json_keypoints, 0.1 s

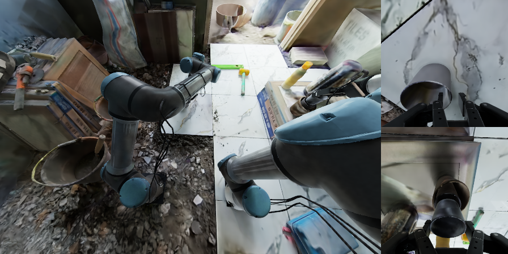R 503 -634 313, 50 1 -87, -2 100 0, 64. L 621 83 73, -40 24 -88, -55 -83 2, 31. Camera 80 14 758, 42 4 -91, 6 -100 -1
{"right": {"points": [443.2, -635.1, 417.2, 503.8, -675.8, 313.0, 502.0, -591.4, 313.2]}, "left": {"points": [669.6, 53.8, 178.6, 607.1, 61.4, 73.2, 635.3, 104.2, 72.1]}}

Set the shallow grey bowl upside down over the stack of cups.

{"right": {"points": [443.1, -636.6, 399.1, 503.3, -656.3, 294.9, 502.0, -612.6, 295.0]}, "left": {"points": [661.9, 56.8, 167.7, 600.5, 66.2, 61.9, 629.2, 108.3, 61.2]}}
